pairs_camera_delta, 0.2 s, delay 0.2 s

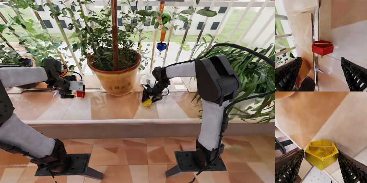R 67 63 669, -50 68 54, 80 11 59, 81. L -410 -13 655, -3 24 97, 4 97 -23, 94. Camera 568, 1 -70 -72

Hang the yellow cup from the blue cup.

R: position x=-2 y=+3 z=+7 rotation rx=+0.3 ry=+0.7 rz=+1.3 grip=-1 | L: position x=+0 y=+0 z=+0 rotation rx=+0.1 ry=+0.0 rz=+0.0 grip=+1
